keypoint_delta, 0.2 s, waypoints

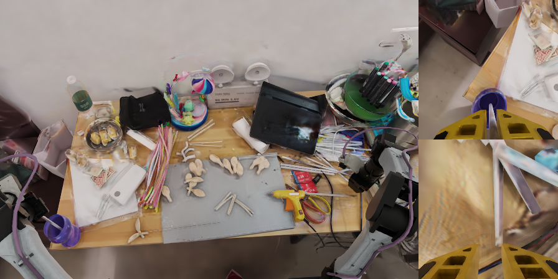R 526 1033 408, -1 100 -2, 77 2 64, 18. L -475 797 250, -30 84 44, 79 -3 61, 8. Camera 1061, 0 87 50, 100 0 0

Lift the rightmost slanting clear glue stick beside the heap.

R502508502498500502505499508 L502525499484493501497492511
